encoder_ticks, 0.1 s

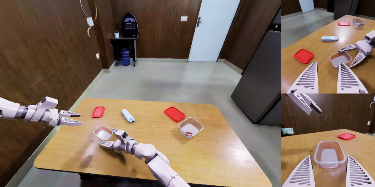R joints -49 3 -33 -70 -9 1 24, 483 257 15, 50 81 -32, 85 -53 -1, 109. L joints 52 82 13 -76 -48 1 -62, 503 406 155, 43 -61 -67, -82 -57 -1, 67. Base. Camera 43 24 680, 81 2 -58, 2 -100 -1
1494,2083,1678,1255,1942,2055,2319,109,2642,2984,2201,1182,1504,2060,1343,67,0,0,2048

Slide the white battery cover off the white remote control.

1496,2083,1678,1256,1942,2058,2319,111,2642,2984,2201,1182,1504,2060,1343,69,0,0,2048
